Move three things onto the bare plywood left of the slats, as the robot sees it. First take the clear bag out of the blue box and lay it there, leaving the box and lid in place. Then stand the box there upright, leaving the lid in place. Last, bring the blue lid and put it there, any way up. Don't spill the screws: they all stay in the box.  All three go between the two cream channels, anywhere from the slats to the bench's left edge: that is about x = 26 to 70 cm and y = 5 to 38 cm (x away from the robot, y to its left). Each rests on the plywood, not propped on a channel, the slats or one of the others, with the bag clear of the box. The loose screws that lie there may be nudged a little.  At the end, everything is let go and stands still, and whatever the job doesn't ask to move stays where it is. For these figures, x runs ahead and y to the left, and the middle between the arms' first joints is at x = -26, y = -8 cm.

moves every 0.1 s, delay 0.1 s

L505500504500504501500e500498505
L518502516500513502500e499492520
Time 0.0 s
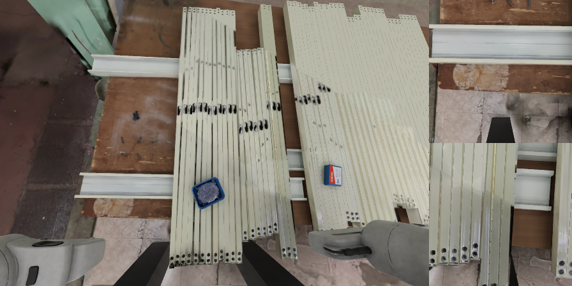C573 R585612227499600499600501505078e590526113 L433609226500600502600500500078e435525110

L541506533499527504500e499484543
L570514549498542505500e501478570
L599526559496554505500e506475595
L623539560494561503500e514479613
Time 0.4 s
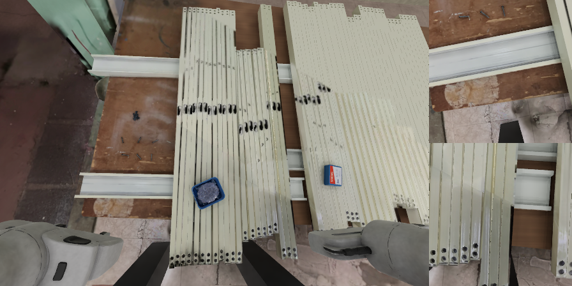C573 R585612227499600499600501505078e590526113 L448609235496600505594506467078e435523119

L594536546494545501500e514486593
L600543537493545499500e520494593
L600544528494545497500e523502586
L600542519495544496500e525507578
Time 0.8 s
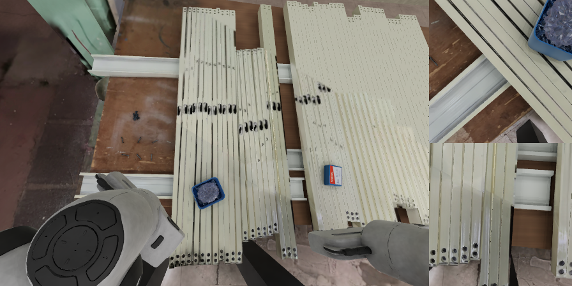C573 R585612227499600499600501505078e590526113 L479619245496600503566505425078e439519141

L584535511495534496500e522508562
L552524508496521497500e515507542
L524514509498511498500
L507506509499505498500
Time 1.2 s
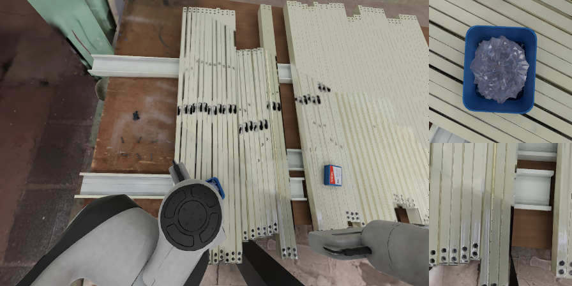C573 R585612227499600499600501505078e590526113 L499627246498600500544500410078e444520155

L502503507500503499500
L501502505
L501503504
L501504504
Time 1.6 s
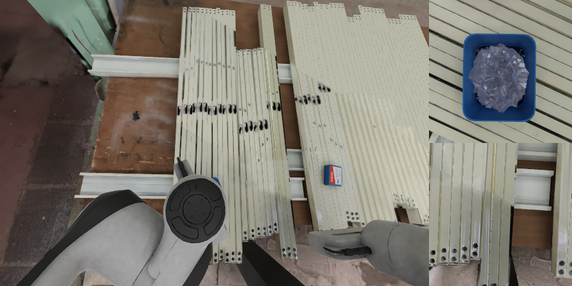C573 R585612227499600499600501505078e590526113 L500627247499600500542500409078e444521157

L501504503
L501503502
L501502501
hold
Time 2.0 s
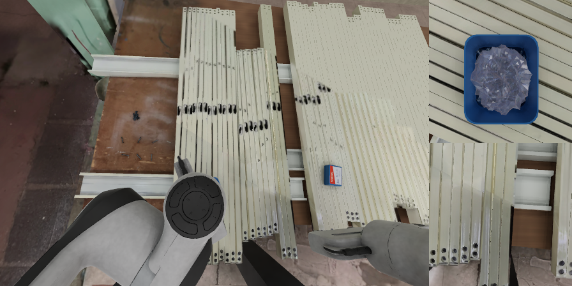C573 R585612227499600499600501505078e590526113 L500628248499600500541500409078e445521158

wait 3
L508505503
L516512506
L522523509
L526530509
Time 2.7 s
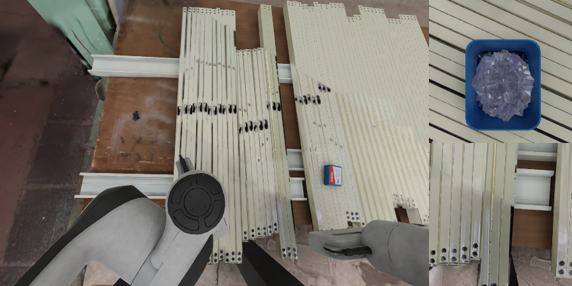C573 R585612227499600499600501505078e590526113 L502630249500600500541500409078e446522161

L525531508
L520530506
L515525505
L511520503
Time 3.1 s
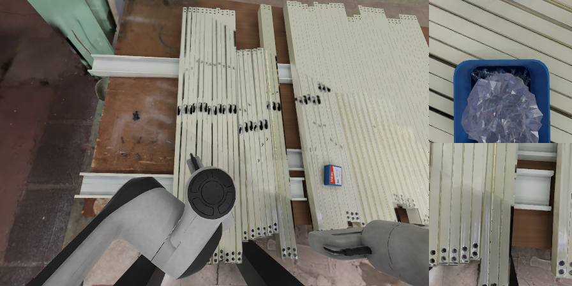C573 R585612227499600499600501505078e590526113 L507639251500600499540499408078e448525169

L509515502
L507512501
L506510500
L505510500
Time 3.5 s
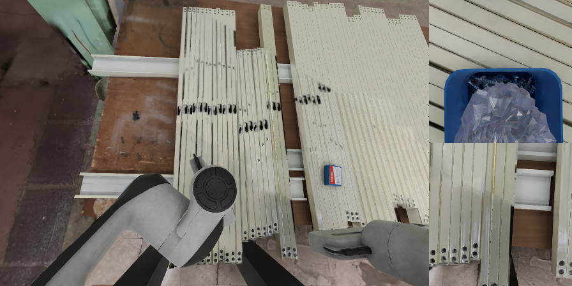C573 R585612227499600499600501505078e590526113 L508643252501600499540499408078e449526173

L504508499
L504508499
L504508499
L504506499501499501495
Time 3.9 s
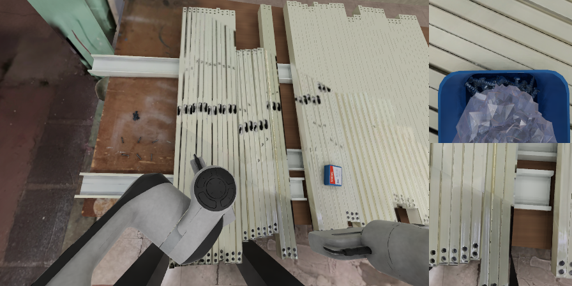C573 R585612227499600499600501505078e590526113 L508645252501600499540498408076e450527174

L503504499501499501495
L503502499501499501493
L503501499501499501493
L503500499501499501493
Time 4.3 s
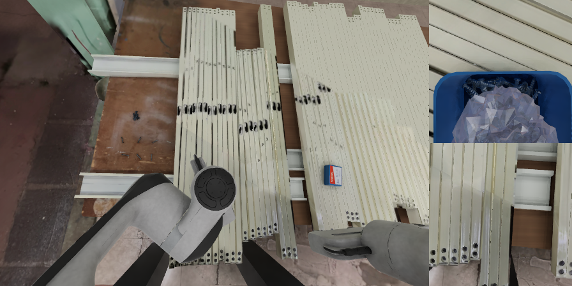C573 R585612227499600499600501505078e590526113 L509646252501600498540498408059e450527175

L503500499501499501493
L503500499501498501493
L502500499501499501493
L501501500501499501493
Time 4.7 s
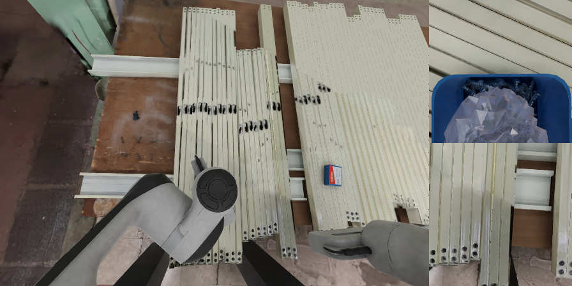C573 R585612227499600499600501505078e590526113 L509646252500600499541499409051e450527175

L500501500500499500493
L499501500500499500493
L499501501500500500495
L499501501500500500495
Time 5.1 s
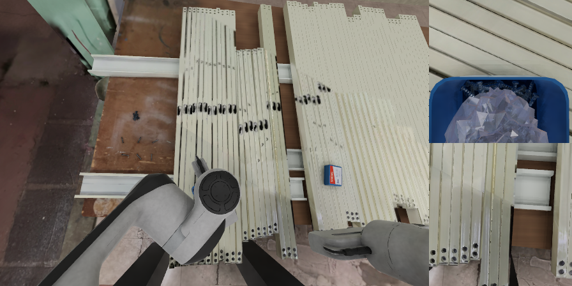C573 R585612227499600499600501505078e590526113 L509646252500600500541500409049e450527175

L499501500500500500506
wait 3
L499490500
L499480500
L498465501
L496451502
L491448506
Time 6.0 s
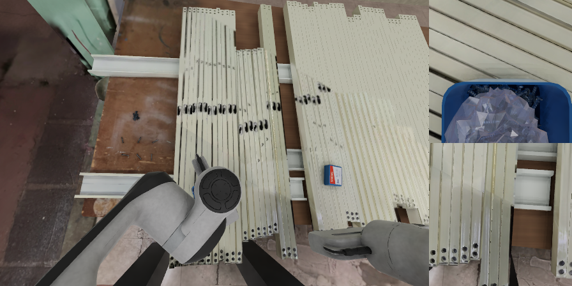C573 R585612227499600499600501505078e590526113 L510642253500600501542501409049e450527173

L486449510
L478463519498504500500
L472475527498506500500
L470488533497507500500
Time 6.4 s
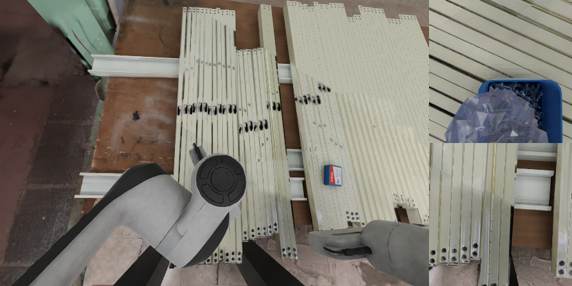C573 R585612227499600499600501505078e590526113 L506630260499600502541503409049e448525170

L470497535497508499500
L473503537496508499500
L483504526496507499500
L484505528496507500500
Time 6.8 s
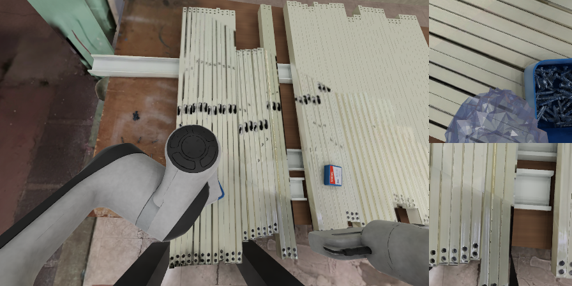C573 R585612227499600499600501505078e590526113 L497631270499600502536502407049e446527174

L483504530497508500500
L479503535497508500500
L483501528498507500500
L481501530498507500500
